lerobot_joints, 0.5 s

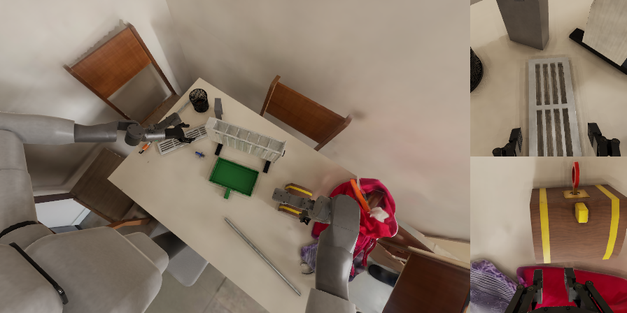R joints 112 49 -130 -73 18 3 72, 488 -382 162, 3 -7 -100, 97 24 1, 24. L joints -87 63 125 -101 -89 3 9, 507 225 50, 67 -38 -64, -49 -87 1, 72. Camera 353 -161 871, 22 16 -96, 58 -81 0
{"right_j1.pos": 112.4, "right_j2.pos": 48.8, "right_j3.pos": -130.3, "right_j4.pos": -72.8, "right_j5.pos": 17.5, "right_j6.pos": 2.8, "right_j7.pos": 72.3, "right_grip.pos": 33, "left_j1.pos": -86.6, "left_j2.pos": 62.9, "left_j3.pos": 124.6, "left_j4.pos": -100.8, "left_j5.pos": -88.7, "left_j6.pos": 2.8, "left_j7.pos": 9.3, "left_grip.pos": 100}

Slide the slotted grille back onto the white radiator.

{"right_j1.pos": 112.4, "right_j2.pos": 48.8, "right_j3.pos": -130.3, "right_j4.pos": -72.8, "right_j5.pos": 17.5, "right_j6.pos": 2.8, "right_j7.pos": 72.3, "right_grip.pos": 32, "left_j1.pos": -83.4, "left_j2.pos": 60.4, "left_j3.pos": 125.3, "left_j4.pos": -97.6, "left_j5.pos": -87.6, "left_j6.pos": -0.6, "left_j7.pos": 9.0, "left_grip.pos": 100}
